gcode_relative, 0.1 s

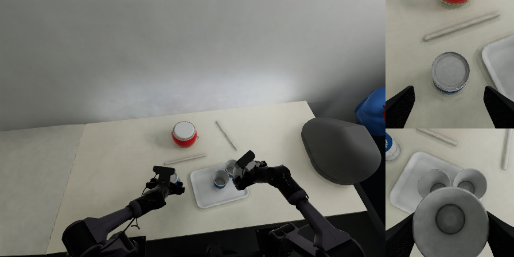R 236 -181 204, 39 32 -86, 61 -79 -2, 76. L 246 137 132, 57 -11 -82, -20 -98 0, 87. Camera -104 32 1067, 56 -2 -83, -5 -100 -2

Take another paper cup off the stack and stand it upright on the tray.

T1 G91 G1 X0.0 Y-0.1 Z-1.3 A0.0 B0.0 C0.0 S71.2
T2 G91 G1 X0.0 Y0.0 Z0.0 A0.0 B0.0 C0.0 S87.6
